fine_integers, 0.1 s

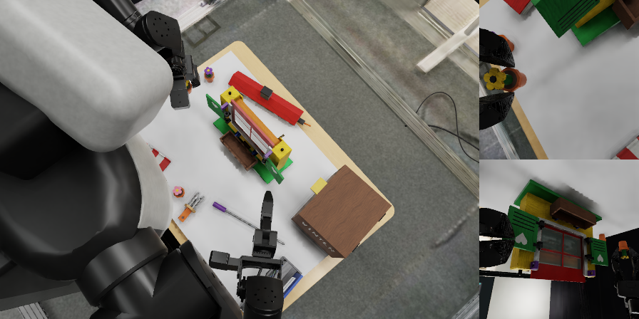R 270 -166 172, 67 66 -34, 24 24 94, 0. L 300 263 95, 6 8 -100, -86 52 -1, 35. Camera 117 -236 1142, 15 19 -97, 78 -62 0
26977,-16557,17211,8684,20887,14663,0,29989,26344,9531,-14981,26583,645,3501

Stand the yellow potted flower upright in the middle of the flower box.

26957,-16583,17198,8696,20884,14665,0,26989,23662,13128,-12971,27590,540,2803
